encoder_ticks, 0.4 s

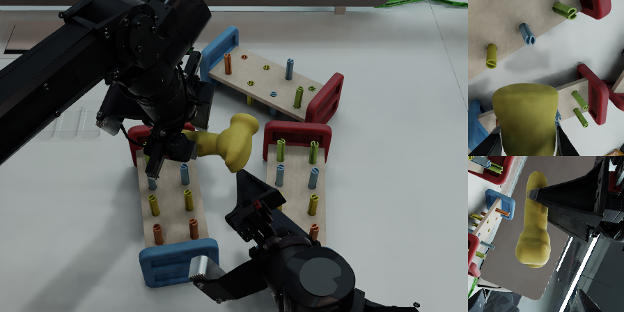R joints 68 75 32 38 49 -109, 263 -29 208, 95 31 -10, -3 41 91, 67. L joints -35 111 114 -73 3 -105, 362 46 186, 21 -25 -95, 91 -30 28, 37. Camera -114 1 746, 63 -1 -78, -1 -100 0
2819,2905,2407,2477,2611,803,67,1653,3306,3348,1214,2088,857,37

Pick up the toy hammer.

2819,2905,2408,2476,2611,803,66,1656,3301,3345,1216,2095,859,0
